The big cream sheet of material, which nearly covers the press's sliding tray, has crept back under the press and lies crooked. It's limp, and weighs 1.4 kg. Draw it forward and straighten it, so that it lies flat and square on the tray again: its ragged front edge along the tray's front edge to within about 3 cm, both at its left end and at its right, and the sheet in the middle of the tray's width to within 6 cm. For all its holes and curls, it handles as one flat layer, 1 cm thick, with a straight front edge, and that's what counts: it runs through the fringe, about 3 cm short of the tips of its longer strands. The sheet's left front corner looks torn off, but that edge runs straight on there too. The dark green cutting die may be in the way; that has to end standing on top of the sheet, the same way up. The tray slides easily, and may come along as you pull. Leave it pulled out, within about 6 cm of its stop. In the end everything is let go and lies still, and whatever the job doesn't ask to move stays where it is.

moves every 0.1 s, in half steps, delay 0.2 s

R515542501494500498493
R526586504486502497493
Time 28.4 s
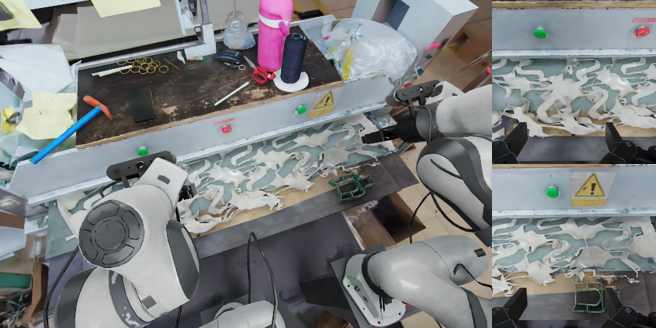C561 R593643351485588545595500531088e624597204 L447642304485587547595500531088e510598165

R540622507481502495488
R551640513479502492494
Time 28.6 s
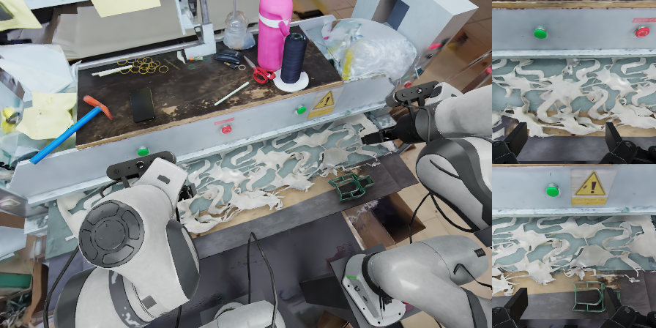C561 R594645351485589543595501531084e624597204 L447642304485587547595500531088e510598165

R556646515478502490488
R557646518478502490494
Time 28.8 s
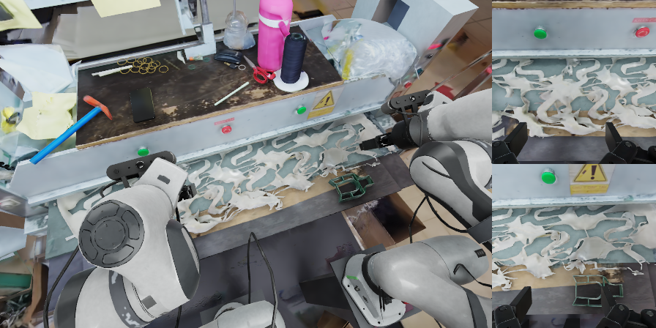C561 R595654350486591539595502530078e624595206 L447642304485587547595500531088e510598165

R557644518478500490488
R557644518478500490494
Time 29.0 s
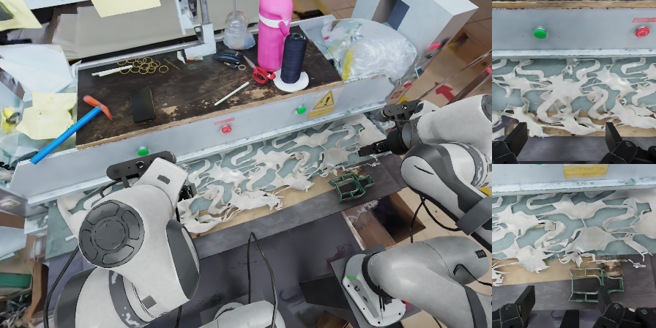C561 R598662351487593535596502529074e623592208 L447642304485587547595500531088e510598165

R559646518476500489487
R560648517476500489491
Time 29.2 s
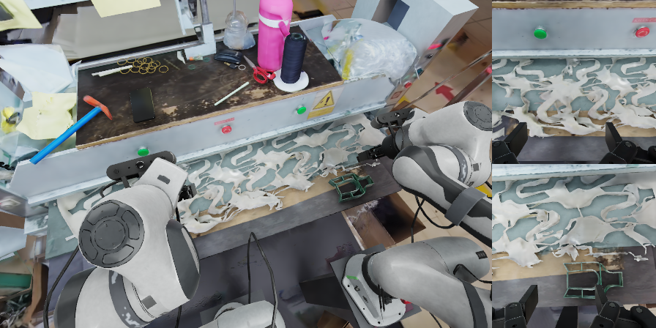C561 R602675351489595529596502528066e621586216 L447642304485587547595500531088e510598165

R560650517476500489487
R562650517475500488494
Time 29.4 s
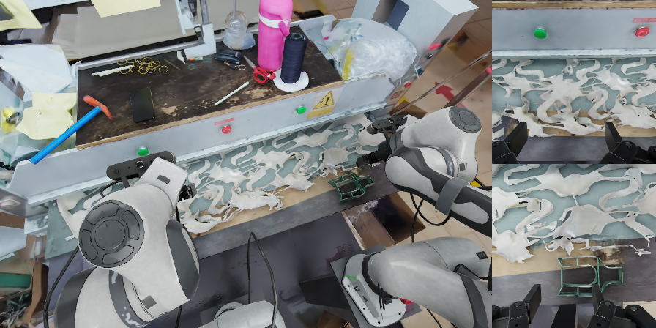C561 R605686351491597524596502527058e619580224 L447642304485587547595500531088e510598165

R564652518475500488488
R565652521475498488494
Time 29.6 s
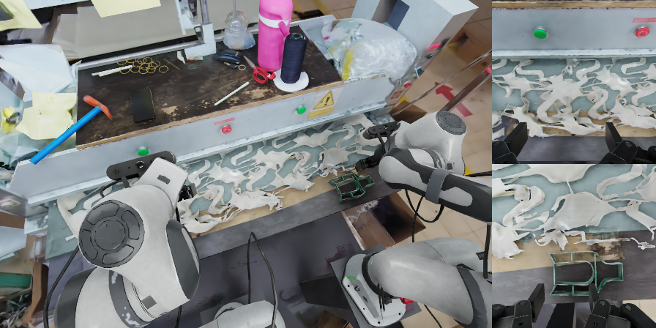C561 R608696351493598518596502526052e618575236 L447642304485587547595500531088e510598165

R563652524475498488487
R559654525475498488492
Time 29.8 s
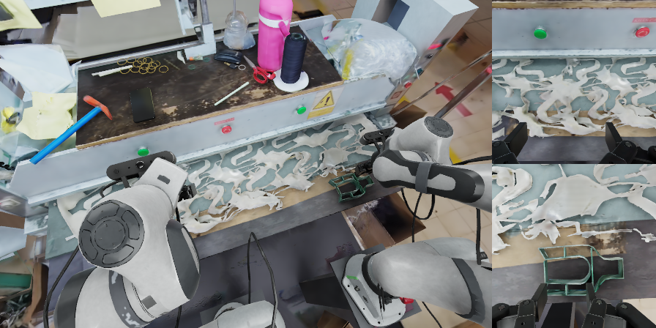C561 R612707351495599513597502525046e616571249 L447642304485587547595500531088e510598165

R541614527482498491494
R529574526488498493500
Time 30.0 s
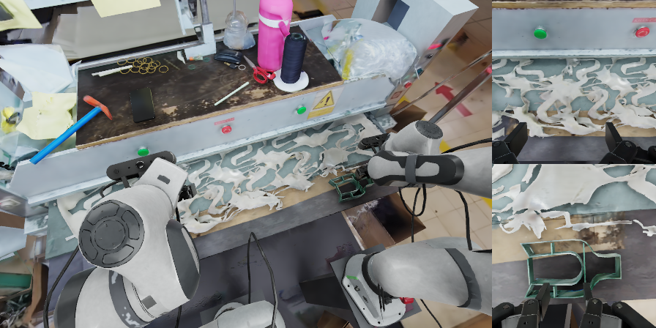C561 R616717351496600507597502525039e614570263 L447642304485587547595500531088e510598165

R517536524495498496500
R509512521
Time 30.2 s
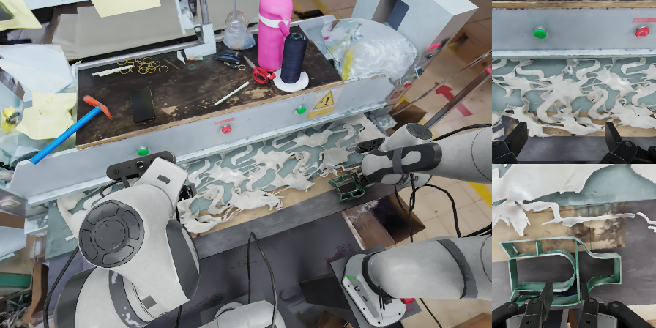C561 R618724351498600502597501525036e612570275 L447642304485587547595500531088e510598165

R504500517
R503498514
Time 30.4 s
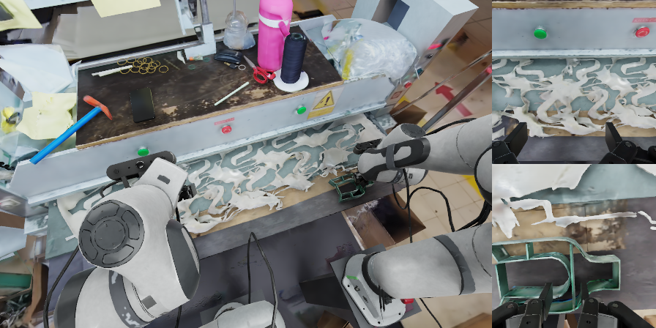C561 R620729352500600499597500525036e610572282 L447642304485587547595500531088e510598165

R501498509
R500500504
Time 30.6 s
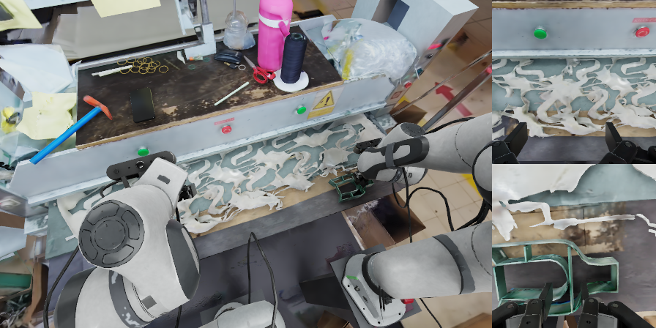C561 R620729353500600499597500525036e610572283 L447642304485587547595500531088e510598165

hold
hold
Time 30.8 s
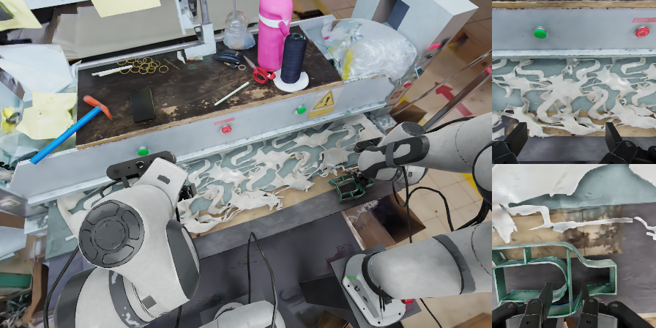C561 R620728354500600500597500526036e610572283 L447642304485587547595500531088e510598165

hold
R500520500499498497500
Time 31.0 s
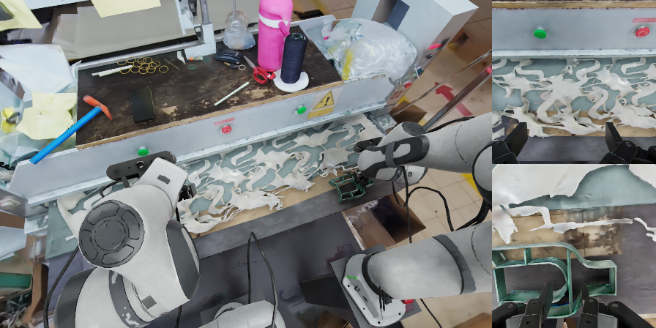C561 R620728354499600500597500526036e610572283 L447642304485587547595500531088e510598165

R498536499
R498548499
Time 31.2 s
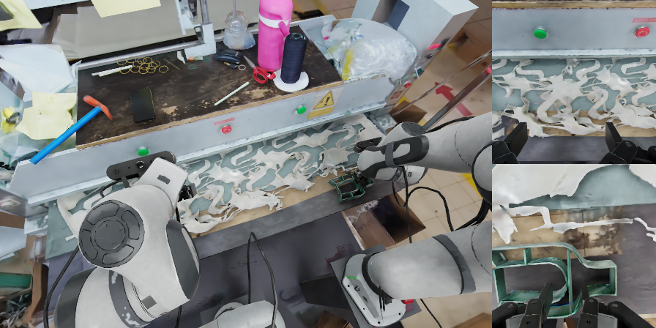C561 R620728354499600500597500526036e610572283 L447642304485587547595500531088e510598165

R499552497
R498548499
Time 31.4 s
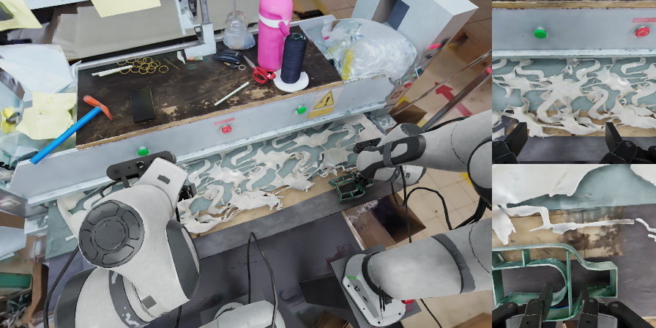C561 R620730354500600501597500526036e609572286 L447642304485587547595500531088e510598165

R497540501
R497530503
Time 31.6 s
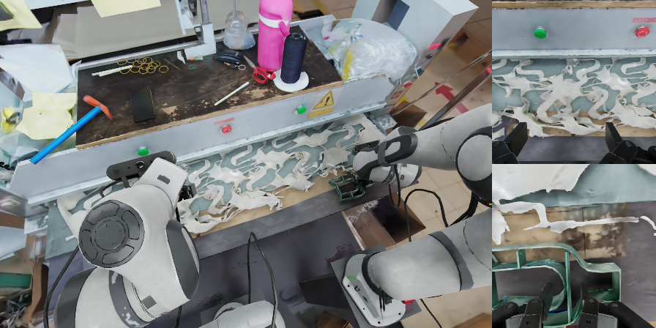C561 R620734354500600501597500526036e607574290 L447642304485587547595500531088e510598165

R499522504
R500514504
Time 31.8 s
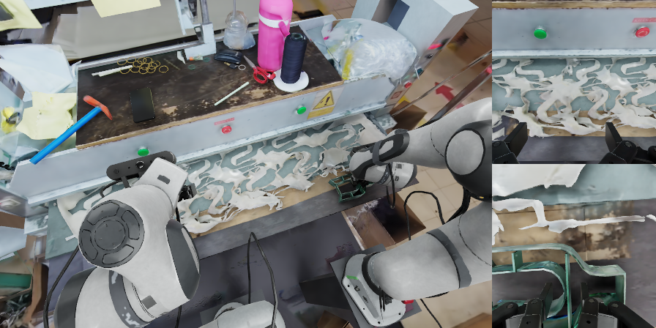C561 R620737354501600500596499526036e606575294 L447642304485587547595500531088e510598165

R501508503
R501504503499498502464
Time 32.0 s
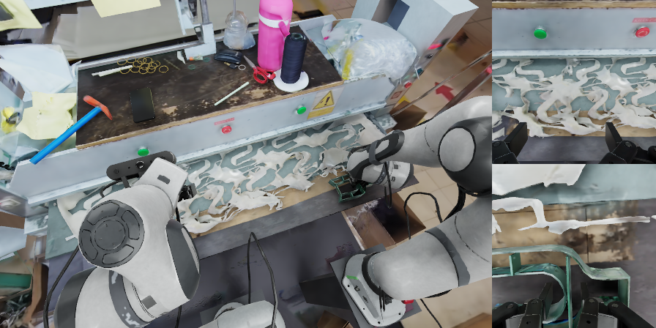C561 R620738354501600500596499527036e605576295 L447642304485587547595500531088e510598165

R499502502499498502464
R499500502499500502466
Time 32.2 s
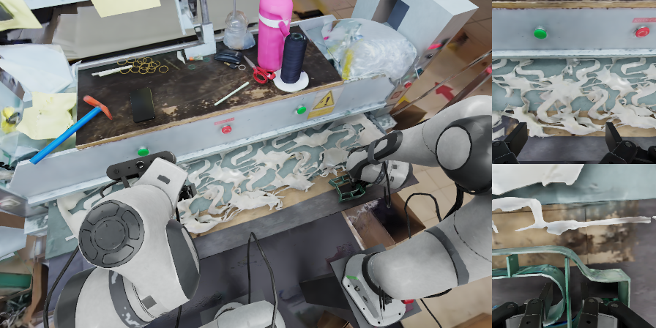C561 R620739354501600500596499527035e605576297 L447642304485587547595500531088e510598165

R497500501499500502475
R498500499499500502484
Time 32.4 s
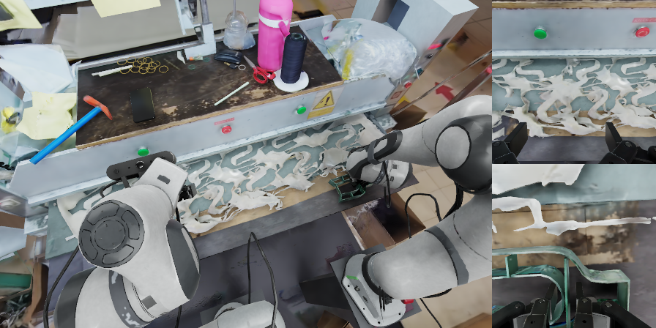C561 R620739354501600500596499528025e605577297 L447642304485587547595500531088e510598165

R499500497499500502489
R499500497499500502489
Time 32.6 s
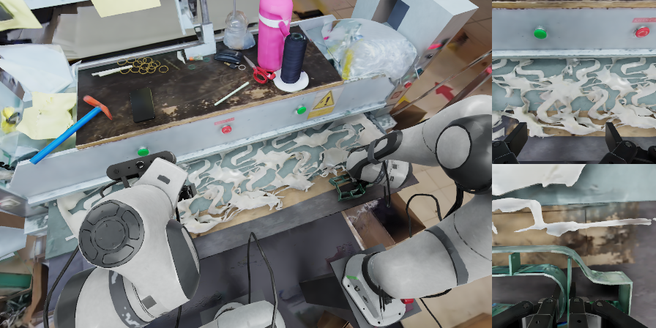C561 R620739354501600500596499528011e605577297 L447642304485587547595500531088e510598165

R499500497500500500489
hold
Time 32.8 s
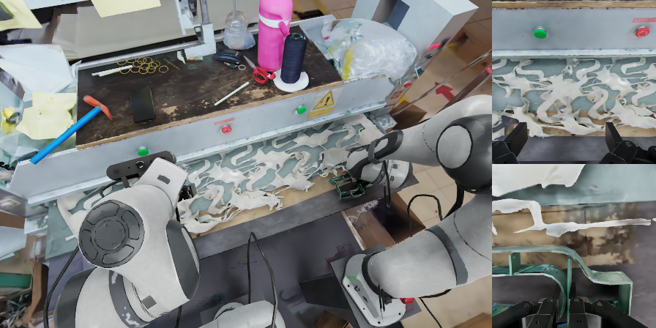C561 R620739354501600500596499527011e605577297 L447642304485587547595500531088e510598165

hold
hold
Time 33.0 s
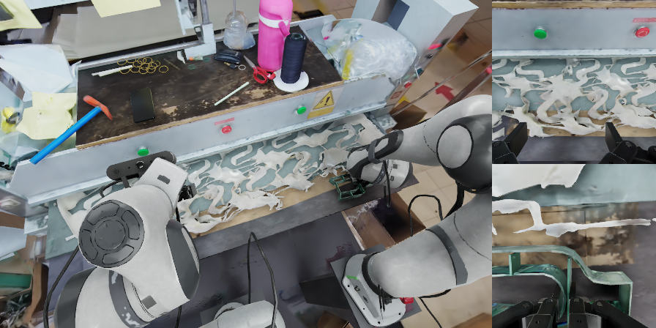C561 R620739354501600500596500527011e606577297 L447642304485587547595500531088e510598165

hold
R499486497
R498474499
R493446508
R487420518
R473414548
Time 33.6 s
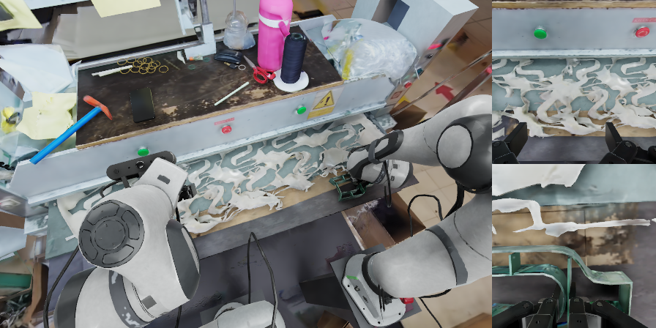C561 R621739354501600499596499528011e606576297 L447642304485587547595500531088e510598165

R462416571503504503490
R461434573
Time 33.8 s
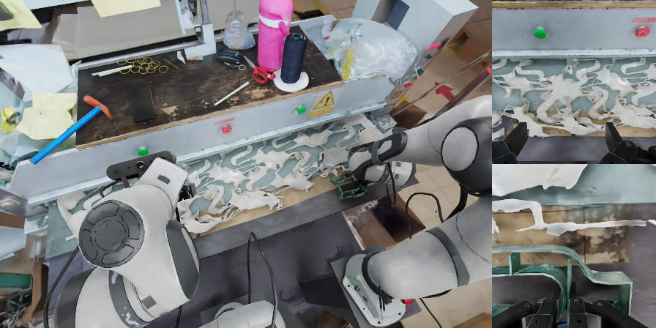C561 R620736355502600499596499529011e606575294 L447642304485587547595500531088e510598165

R463454580
R461472584
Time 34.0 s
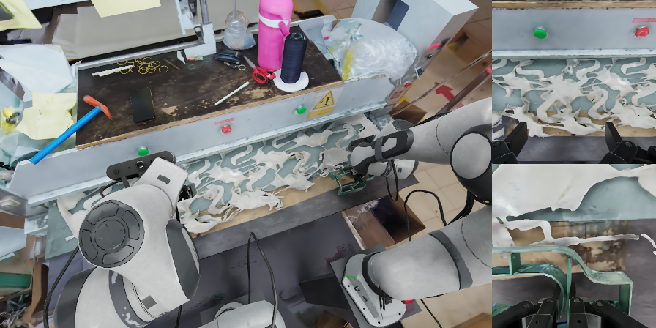C561 R618731360501600500596500529011e607574291 L447642304485587547595500531088e510598165

R462482588
R457492595
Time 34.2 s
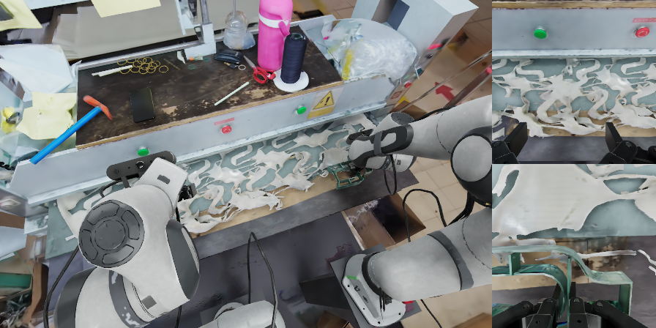C561 R615728365500600500596500530011e606574290 L447642304485587547595500531088e510598165

R456496599498506499490
R458498599498506499490
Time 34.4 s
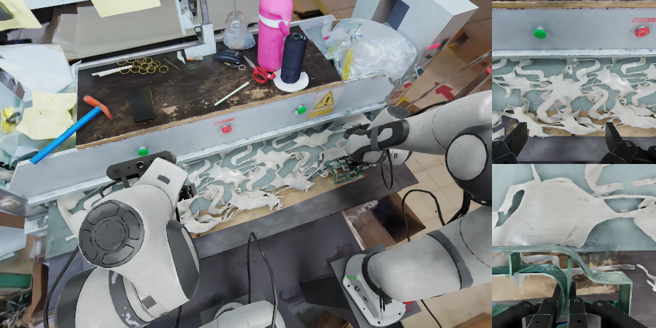C561 R613727371500600501595500530011e605575293 L447642304485587547595500531088e510598165

R457502601498506499490
R461506596498506499490
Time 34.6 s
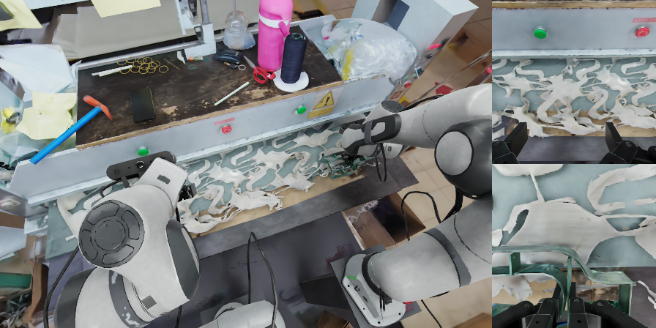C561 R610727377500600501595500530011e603576296 L447642304485587547595500531088e510598165

R464508589498506499490
R475504565498506499490
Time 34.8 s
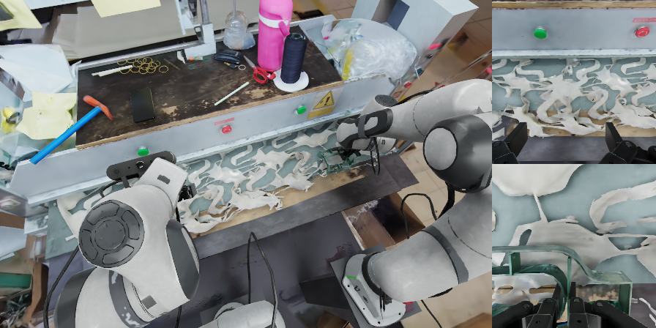C561 R607728383500600501595500530011e601579301 L447642304485587547595500531088e510598165

R481510550498506499490
R485514539498508499490
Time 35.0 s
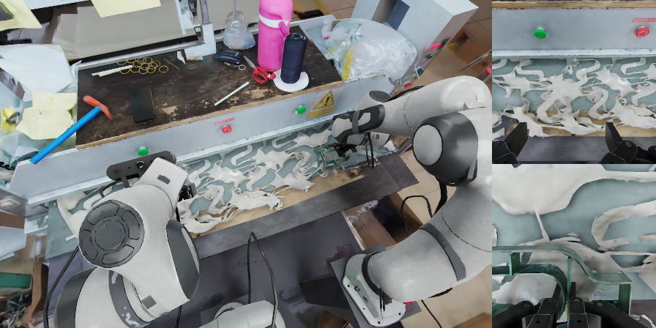C561 R605729389500600500595500530011e599581305 L447642304485587547595500531088e510598165

R486514535500508500490
R488512532500506500490
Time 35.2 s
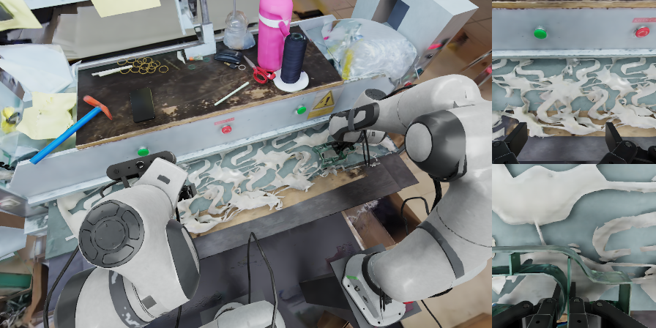C561 R604730391500600500595500531011e598583307 L447642304485587547595500531088e510598165

R488508532500506500490
R490502531502506501490
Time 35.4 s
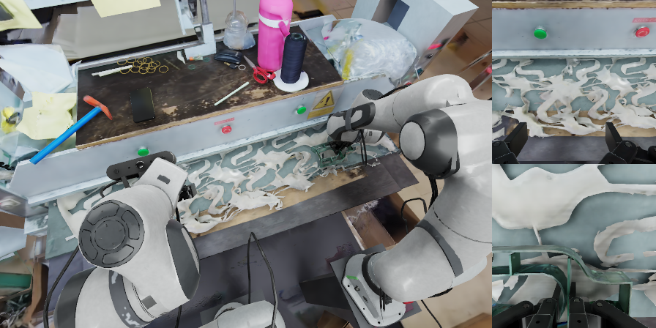C561 R603733393501600499595500530011e597585310 L447642304485587547595500531088e510598165

R492502527502506501490
R496502522502506501490
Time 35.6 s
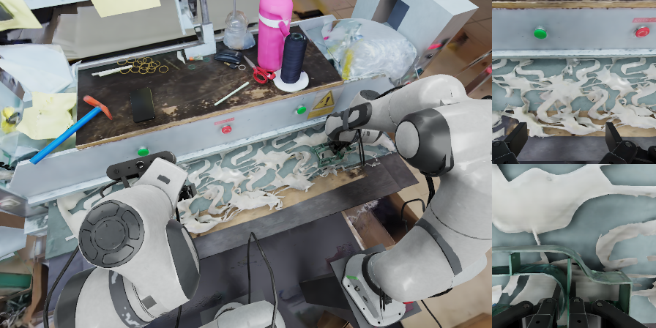C561 R603735394501600499595500530011e596586312 L447642304485587547595500531088e510598165

R497500518502506501490
R497498518504506501490
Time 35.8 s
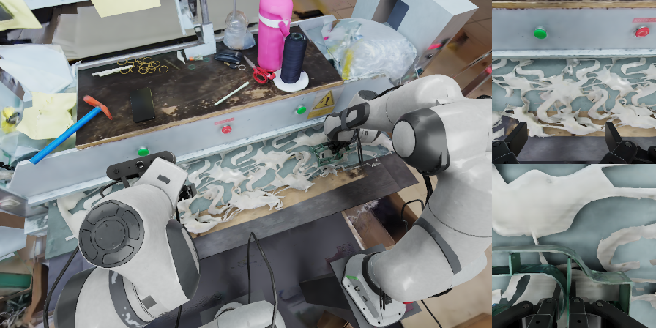C561 R602736394501600499595500530011e596587313 L447642304485587547595500531088e510598165

R499496519504506501490
R499496519504504501523
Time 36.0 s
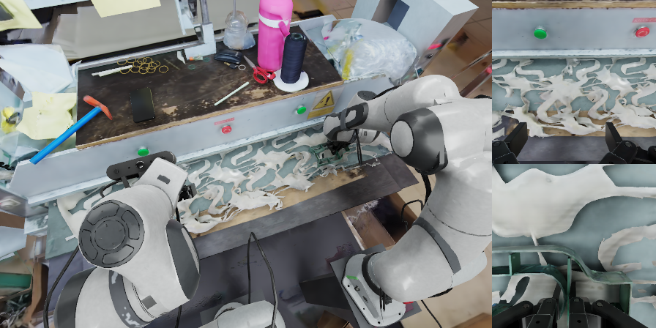C561 R602737394501600498595500530011e596587313 L447642304485587547595500531088e510598165

R499496519504504500523
R499496519503504499522
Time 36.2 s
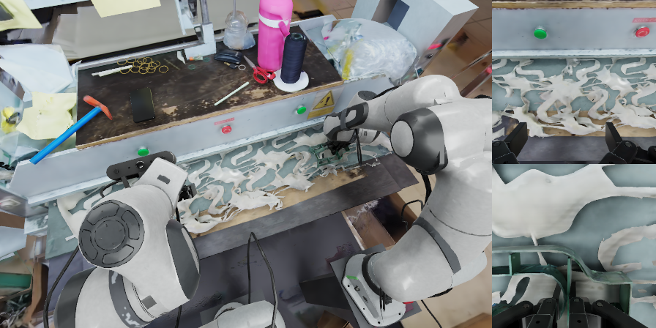C561 R602737394500600498596500529011e596587313 L447642304485587547595500531088e510598165

R500498517503504499515
R499498513503504499506
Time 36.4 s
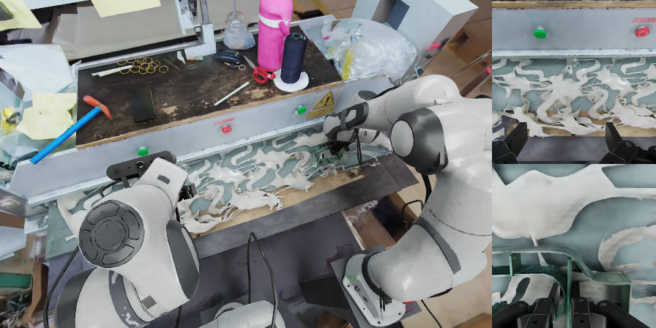C561 R602737395500600499596500529023e596588314 L447642304485587547595500531088e510598165

R501500509
R500500506
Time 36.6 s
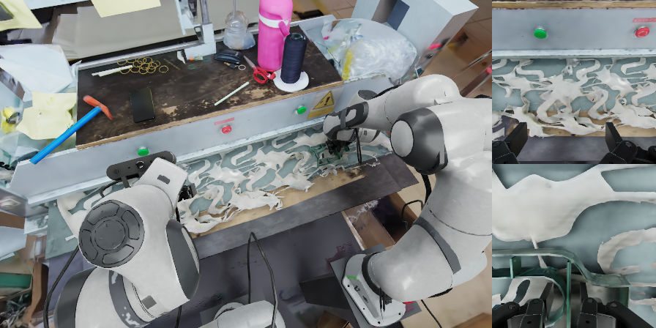C561 R602736396500600499596500529034e596588314 L447642304485587547595500531088e510598165

hold
hold
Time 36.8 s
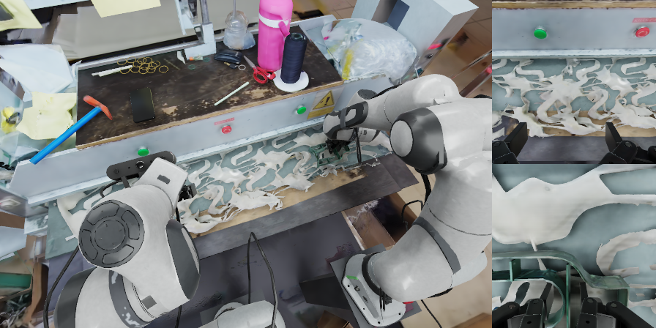C561 R602736396500600499596500528034e596588314 L447642304485587547595500531088e510598165

hold
hold
